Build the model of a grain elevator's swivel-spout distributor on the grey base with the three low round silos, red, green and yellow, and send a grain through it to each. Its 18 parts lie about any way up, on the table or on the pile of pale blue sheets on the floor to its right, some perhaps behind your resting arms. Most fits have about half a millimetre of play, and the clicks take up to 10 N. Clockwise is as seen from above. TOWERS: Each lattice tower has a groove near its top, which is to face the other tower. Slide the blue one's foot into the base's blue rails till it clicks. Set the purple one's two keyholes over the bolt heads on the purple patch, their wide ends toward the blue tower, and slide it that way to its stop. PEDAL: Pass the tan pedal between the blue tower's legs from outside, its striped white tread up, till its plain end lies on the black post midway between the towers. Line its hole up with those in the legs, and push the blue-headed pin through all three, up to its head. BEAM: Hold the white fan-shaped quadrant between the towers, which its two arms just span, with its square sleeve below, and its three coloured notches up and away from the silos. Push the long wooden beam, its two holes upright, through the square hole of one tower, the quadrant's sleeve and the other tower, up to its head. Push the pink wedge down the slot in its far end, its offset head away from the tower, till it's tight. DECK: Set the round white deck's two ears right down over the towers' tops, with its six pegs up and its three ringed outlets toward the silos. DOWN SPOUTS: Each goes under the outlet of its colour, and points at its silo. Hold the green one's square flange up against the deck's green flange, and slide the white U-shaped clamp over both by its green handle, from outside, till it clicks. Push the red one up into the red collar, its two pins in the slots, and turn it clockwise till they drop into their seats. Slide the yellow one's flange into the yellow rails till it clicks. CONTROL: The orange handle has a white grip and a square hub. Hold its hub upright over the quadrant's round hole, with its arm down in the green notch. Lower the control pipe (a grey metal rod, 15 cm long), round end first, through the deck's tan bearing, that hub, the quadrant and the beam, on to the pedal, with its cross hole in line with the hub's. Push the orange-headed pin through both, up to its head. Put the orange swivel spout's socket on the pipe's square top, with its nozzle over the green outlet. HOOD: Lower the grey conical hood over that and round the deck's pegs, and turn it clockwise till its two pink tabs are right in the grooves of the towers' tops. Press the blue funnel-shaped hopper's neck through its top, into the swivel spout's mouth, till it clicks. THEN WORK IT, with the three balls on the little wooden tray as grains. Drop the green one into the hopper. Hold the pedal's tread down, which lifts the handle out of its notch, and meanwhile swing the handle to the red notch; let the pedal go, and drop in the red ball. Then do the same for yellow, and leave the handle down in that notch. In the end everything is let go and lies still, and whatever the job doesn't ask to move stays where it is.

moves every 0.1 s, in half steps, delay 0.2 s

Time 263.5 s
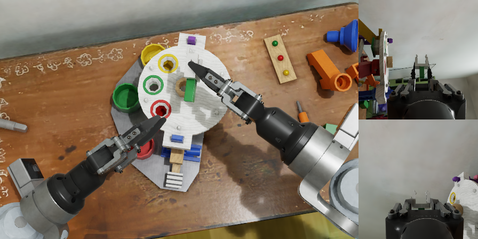C577 R500653306422508563520597513041e626610211 L489659288578476557480403487034e370620208

L533490520e512526507
L523492521e510524500
L519492517
L517494513
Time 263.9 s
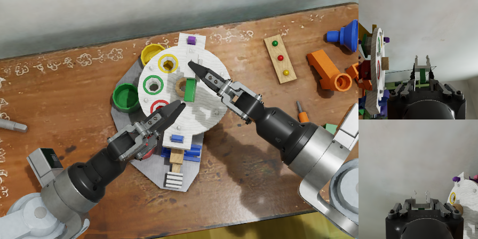C577 R500653306422508563520597513041e626610211 L497656293577475559479403486034e373624212

L513498511
L509498512
L506498510e504518492
L506498510e502520490
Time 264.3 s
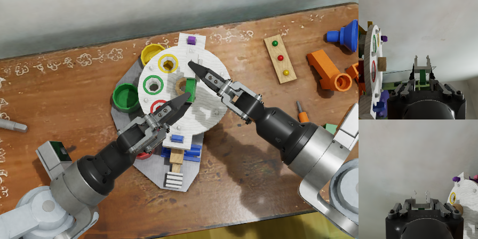C577 R500653306422508563520597513041e626610211 L500655296577475559479403486034e375626213

L506498508
L508498508
L506500504
L502500504498500500466
